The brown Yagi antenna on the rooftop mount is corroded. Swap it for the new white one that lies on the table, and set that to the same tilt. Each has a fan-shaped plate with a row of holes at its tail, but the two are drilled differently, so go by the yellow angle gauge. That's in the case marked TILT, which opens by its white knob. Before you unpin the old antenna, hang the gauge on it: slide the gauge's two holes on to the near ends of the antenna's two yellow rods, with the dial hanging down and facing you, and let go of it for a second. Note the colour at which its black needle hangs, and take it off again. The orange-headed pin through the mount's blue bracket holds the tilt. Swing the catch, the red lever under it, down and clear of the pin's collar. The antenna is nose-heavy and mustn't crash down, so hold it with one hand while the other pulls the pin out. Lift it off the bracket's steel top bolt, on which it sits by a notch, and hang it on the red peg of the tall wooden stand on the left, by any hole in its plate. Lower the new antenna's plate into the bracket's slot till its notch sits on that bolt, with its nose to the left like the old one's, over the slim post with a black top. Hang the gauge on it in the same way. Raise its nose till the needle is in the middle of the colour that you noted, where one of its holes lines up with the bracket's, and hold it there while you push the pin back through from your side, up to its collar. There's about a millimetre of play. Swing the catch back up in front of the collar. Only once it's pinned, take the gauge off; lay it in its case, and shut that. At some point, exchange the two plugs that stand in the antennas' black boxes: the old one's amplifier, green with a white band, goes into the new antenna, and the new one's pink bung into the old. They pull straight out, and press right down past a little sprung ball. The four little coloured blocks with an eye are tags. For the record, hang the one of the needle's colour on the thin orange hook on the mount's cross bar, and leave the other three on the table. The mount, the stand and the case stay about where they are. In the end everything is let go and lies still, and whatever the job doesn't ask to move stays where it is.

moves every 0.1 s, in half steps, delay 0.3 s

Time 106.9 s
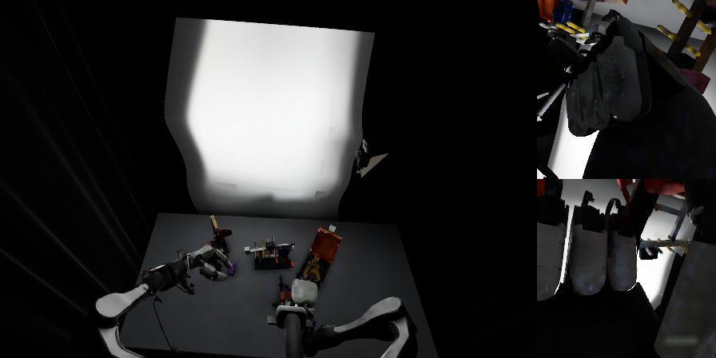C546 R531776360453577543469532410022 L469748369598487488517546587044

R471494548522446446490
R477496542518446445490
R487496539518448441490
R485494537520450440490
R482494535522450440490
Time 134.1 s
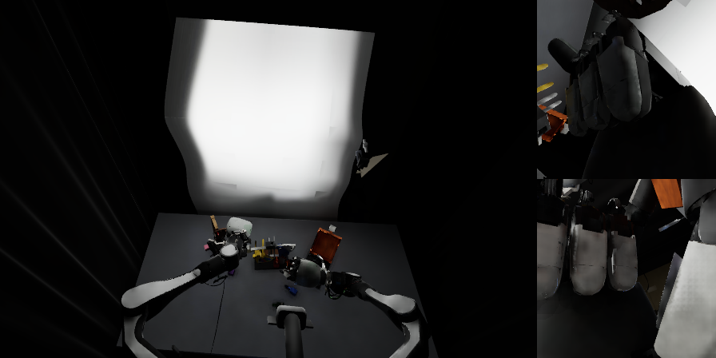C546 R529763375439578514579561499019 L482752399548588500506496600044

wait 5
L508510499
L516520499500500498500
L520528499
L524532498
L520528501
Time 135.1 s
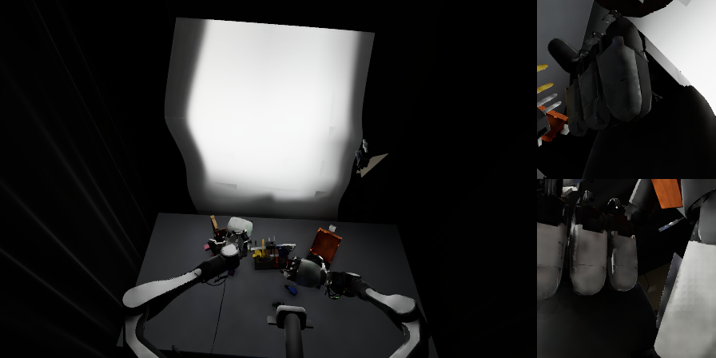C546 R529763375439578515579561499019 L482753399548588501505496600044

L518524501
L510514501502502502466
L506506500502502502466
L502500500500502500476
L502500500500502500492
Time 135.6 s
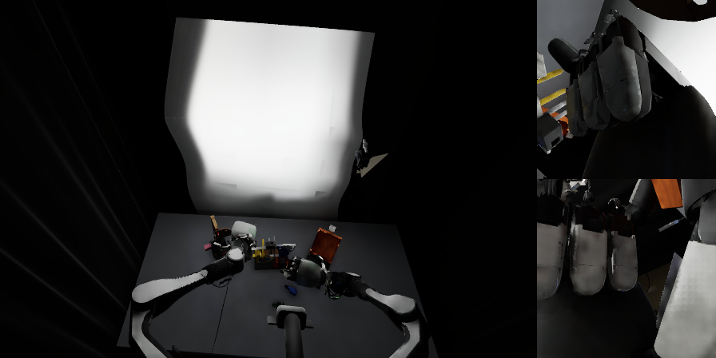C546 R529763375439578515579561499019 L486759399548588501506496600039

L500500500500500500492
L500500500500500500492
hold
hold
hold
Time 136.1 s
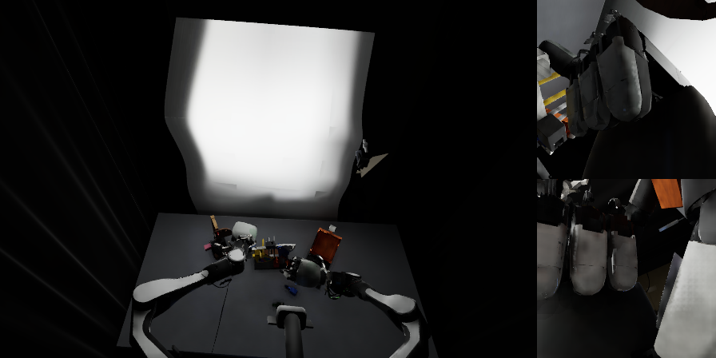C546 R529763375439578515579561499019 L486759399548588501506496600019

hold
L502482500499500512490
L504464498500502526490
L502454498498498534490
L502452500499496536490
L508450499499496536490
L512452499497496538490
L516458499498498532490
L516466499500498524490
